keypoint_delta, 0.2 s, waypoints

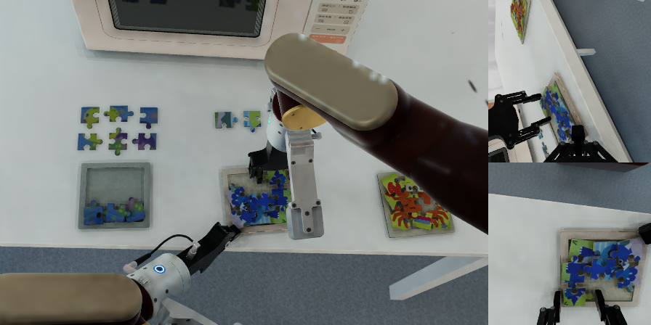R 117 872 318, 1 100 -5, -99 0 -15, 45. L 52 877 223, 60 58 55, -38 81 -44, 0. Camera 892, 7 93 36, 100 -8 0

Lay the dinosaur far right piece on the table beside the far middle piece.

R499502500496500499505500501 L499501500500502498500502499
